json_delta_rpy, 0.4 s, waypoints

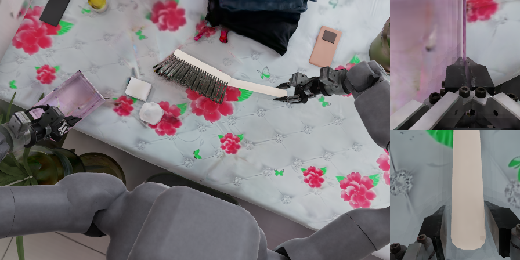R 516 -112 9, -17 62 -77, 96 26 0, 38. L 173 454 91, 56 -29 -78, -46 -89 0, 3. Camera 114 32 1093, 16 7 -98, 38 -93 0

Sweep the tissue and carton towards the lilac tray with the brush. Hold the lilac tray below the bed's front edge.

{"right": {"position": {"x": 9.7, "y": 56.8, "z": 0.4}, "rotation": {"roll": 0.0, "pitch": 0.1, "yaw": 1.5}, "grip": 0.00}, "left": {"position": {"x": -44.0, "y": -30.9, "z": 1.3}, "rotation": {"roll": -0.1, "pitch": -0.3, "yaw": -16.7}, "grip": 0.00}}
